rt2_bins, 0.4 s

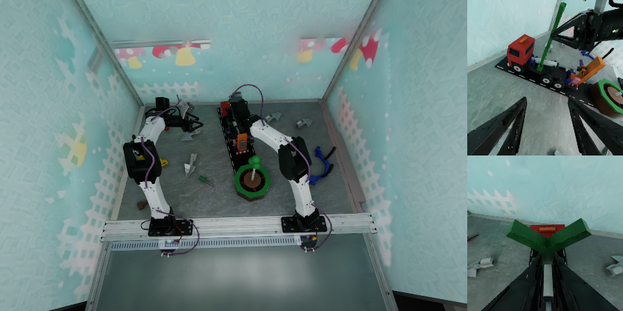R 549 -2 178, 85 19 -49, 22 -98 -1, 16. L 480 178 165, 29 -84 -45, -83 -46 31, 59. Camera -148 6 953, 48 0 -88, -2 -100 -1

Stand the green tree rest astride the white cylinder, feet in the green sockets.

0 128 128 128 128 128 128 255 128 128 128 128 128 128 90
